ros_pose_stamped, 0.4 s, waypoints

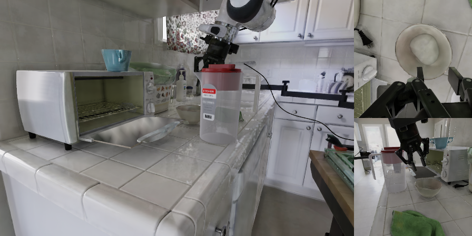R 539 -147 152, 33 0 -94, -94 3 -33, 41. Camera 394 609 215, 30 -92 -24, -95 -32 1
pose: {position: {x: 0.5388, y: -0.1474, z: 0.1523}, orientation: {x: -0.687, y: 0.707, z: -0.119, w: 0.119}}
gripper: {position: 0.0408}

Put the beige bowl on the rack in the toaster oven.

pose: {position: {x: 0.5079, y: -0.1492, z: 0.1095}, orientation: {x: -0.695, y: 0.698, z: -0.121, w: 0.122}}
gripper: {position: 0.0407}
